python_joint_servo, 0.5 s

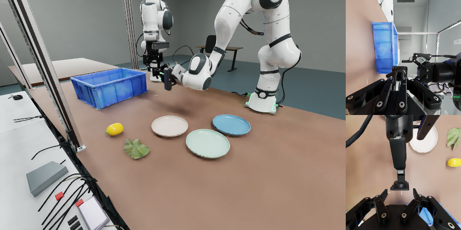R joints 60 17 -15 -100 6 115 -47, 429 -60 257, -1 0 -100, 100 1 -1, 83. L joints -41 24 6 -126 -122 106 62, 432 -17 248, 1 -100 0, 0 0 100, 18. Camera 1082 696 479, -64 -59 -49, -67 74 0
right.servo_j([1.047, 0.297, -0.257, -1.746, 0.103, 2.015, -0.814])
right.gripper.move(0.083)
left.servo_j([-0.720, 0.412, 0.109, -2.195, -2.129, 1.846, 1.078])
left.gripper.move(0.018)

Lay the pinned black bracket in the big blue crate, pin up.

right.servo_j([1.036, 0.258, -0.259, -1.802, 0.146, 2.081, -0.854])
right.gripper.move(0.082)
left.servo_j([-0.710, 0.416, 0.108, -2.202, -2.138, 1.816, 1.088])
left.gripper.move(0.000)
